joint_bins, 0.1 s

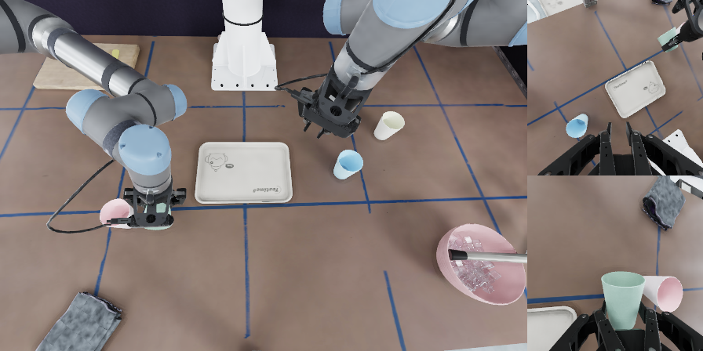R joints 44 -45 75 -99 108 47, 604 -250 68, 2 -28 -96, 6 -96 28, 63. L joints -50 -132 -104 -72 -130 -24, 500 161 265, -8 -12 -99, -50 -85 14, 32. Camera 807 3 704, -40 7 -91, 6 100 5

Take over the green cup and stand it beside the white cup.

130 121 139 137 131 124 66 127 123 128 134 127 129 91
